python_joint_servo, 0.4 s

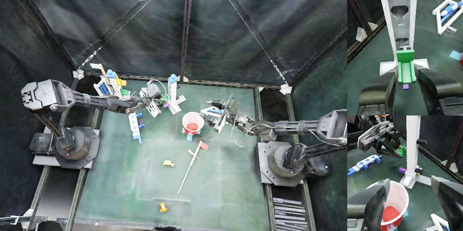R joints -25 -9 61 2 -44 -1, 184 -101 179, 44 87 -21, 89 -45 1, 60. L joints 30 7 45 -12 -22 10, 258 81 101, 50 -70 -50, -81 -58 0, 22. Camera -229 14 984, 42 2 -91, 8 -100 1
right.servo_j([-0.442, -0.158, 1.073, 0.031, -0.765, -0.010])
right.gripper.move(0.060)
left.servo_j([0.519, 0.124, 0.782, -0.216, -0.387, 0.169])
left.gripper.move(0.022)

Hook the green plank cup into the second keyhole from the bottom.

right.gripper.move(0.061)
left.servo_j([0.529, 0.119, 0.772, -0.199, -0.379, 0.162])
left.gripper.move(0.000)
